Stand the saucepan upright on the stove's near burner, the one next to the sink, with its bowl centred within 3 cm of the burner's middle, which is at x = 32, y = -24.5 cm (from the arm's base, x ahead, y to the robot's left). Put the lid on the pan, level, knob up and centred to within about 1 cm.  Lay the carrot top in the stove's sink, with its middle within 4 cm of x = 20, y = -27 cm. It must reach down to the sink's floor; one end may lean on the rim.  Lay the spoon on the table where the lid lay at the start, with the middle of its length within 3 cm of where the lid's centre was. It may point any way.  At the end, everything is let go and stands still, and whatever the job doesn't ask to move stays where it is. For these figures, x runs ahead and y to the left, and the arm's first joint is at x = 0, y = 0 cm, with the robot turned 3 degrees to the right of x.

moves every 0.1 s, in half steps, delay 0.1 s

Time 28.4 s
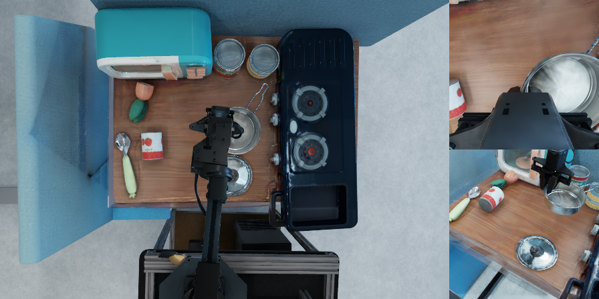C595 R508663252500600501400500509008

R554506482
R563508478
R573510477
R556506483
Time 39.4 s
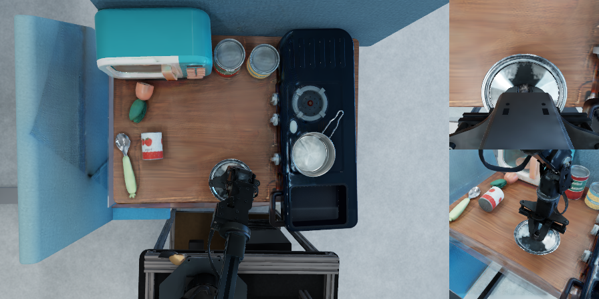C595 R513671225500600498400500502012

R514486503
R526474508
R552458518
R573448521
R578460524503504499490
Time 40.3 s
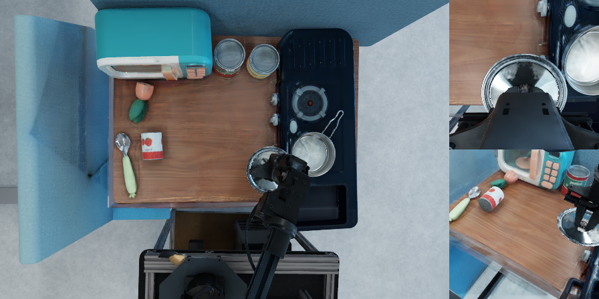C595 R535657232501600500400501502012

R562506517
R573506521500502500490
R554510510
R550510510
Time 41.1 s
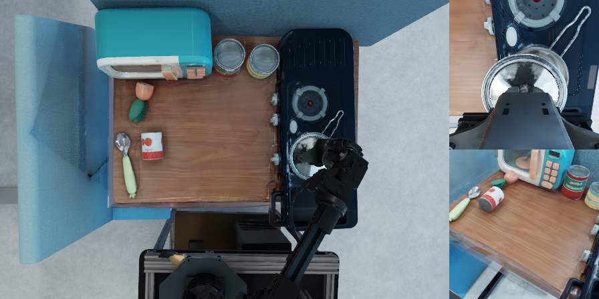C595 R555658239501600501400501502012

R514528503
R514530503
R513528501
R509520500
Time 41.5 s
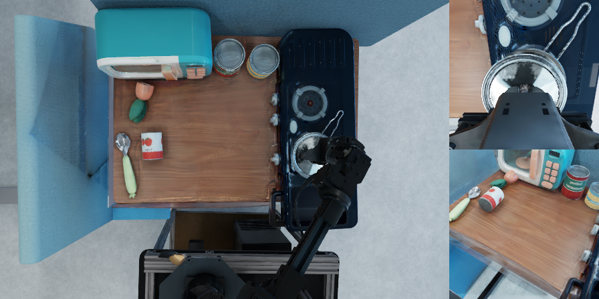C595 R557662239499600498400499502012

R506518501
R502520501
R503522499
R501526498
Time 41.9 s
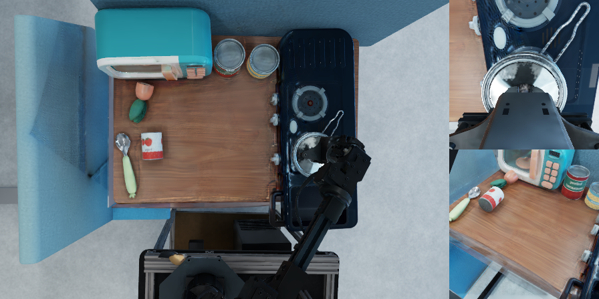C595 R558664239500600499400500502012

R501522498
R499514497501500503518
R501508498501500503518
R500508500499500502515
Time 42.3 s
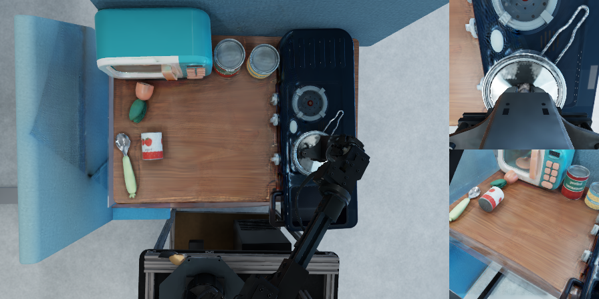C595 R558665240501600500400501502027

R501508498
R499510497
R499508497
hold
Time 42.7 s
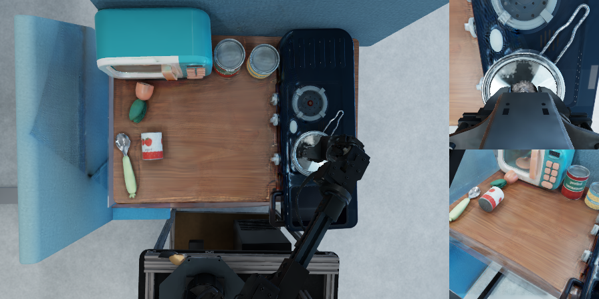C595 R558665240501600500400501502029

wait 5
R498482499
R496462500
R476446498503500499511
R457438491503500499511
R439454493502496497506
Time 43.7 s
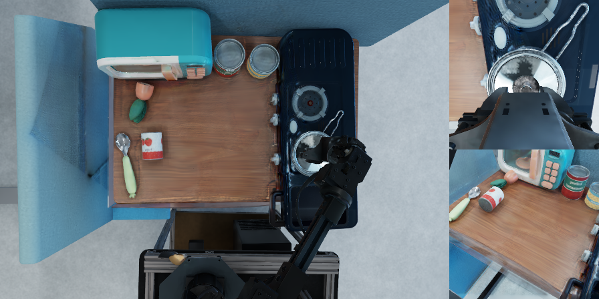C595 R556659238501600501400501502039

R424486492
R420502491500494500500
R422502492501494498500
R423504491
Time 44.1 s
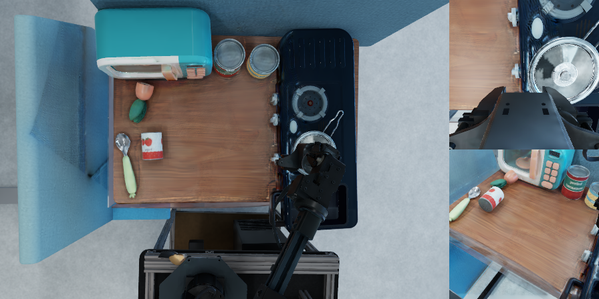C595 R541659236499600499400499500040

R422506492500494500500
R441502494500494500500
R444502493501494498500
R434506490
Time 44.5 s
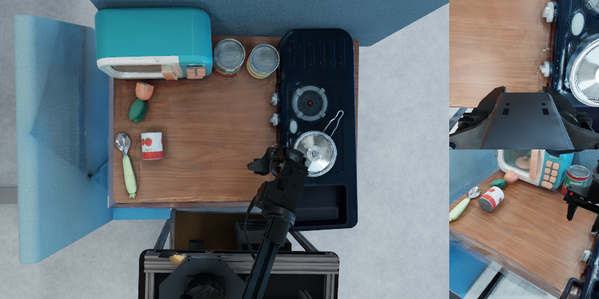C595 R529661234499600498400499498040

R423508491503494499500
R441504494501494498500
R442504492501494498500
R433504492
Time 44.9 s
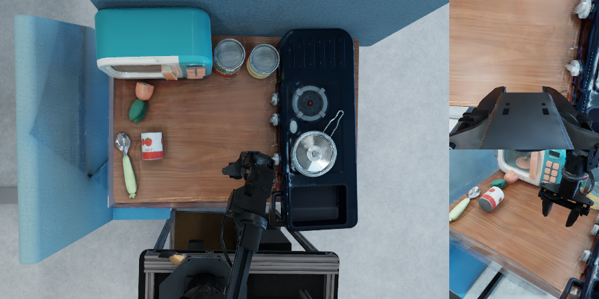C595 R517663232499600499400499497040

R422508488500492500500
R442504492501492498500
R442504492501494498500
R434506490
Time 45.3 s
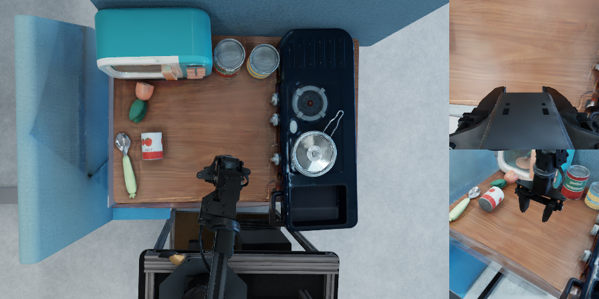C595 R505665230499600498400499495040

R425510487501492498500
R443506491501492498500
R443506491503492499500
R434506490
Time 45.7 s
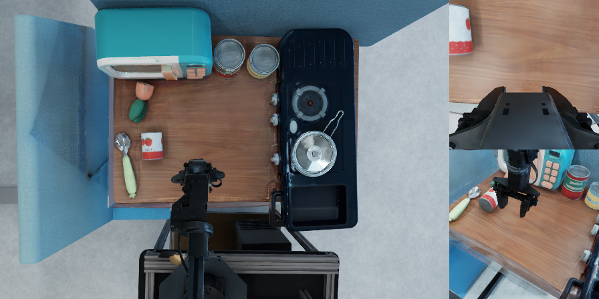C595 R494667229500600499400500493040

R423510486501492498500
R443506491501492498500
R442508488500492500500
R433512488
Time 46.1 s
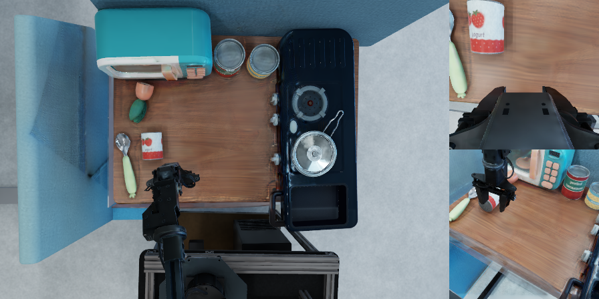C595 R482668227500600500400500491040

R423512486500492500500
R442510488501492498500
R444510489501494498500
R437510490
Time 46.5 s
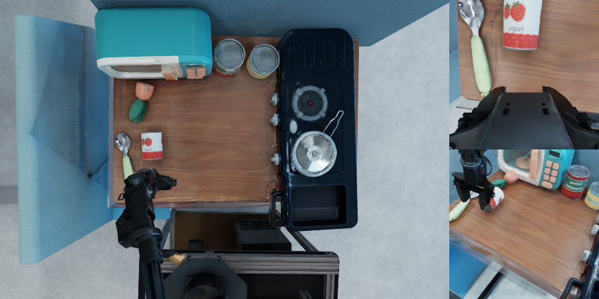C595 R470671224500600499401500489040

R433512488500492500500
R450506495501492498500
R459508495
R466510495
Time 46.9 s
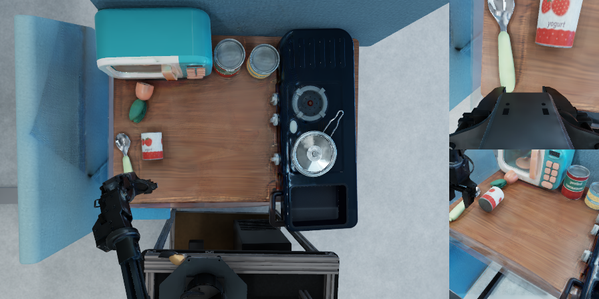C595 R461674222501600498401501487040

R469510494
R473506499502496501500
R481502501
R490506501
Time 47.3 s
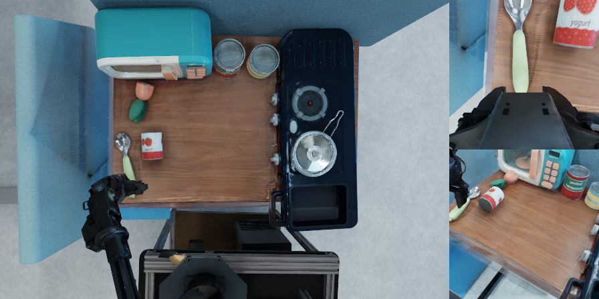C595 R456675221501600498401501485040

R495510502
R496514500
R496514500
R494514499
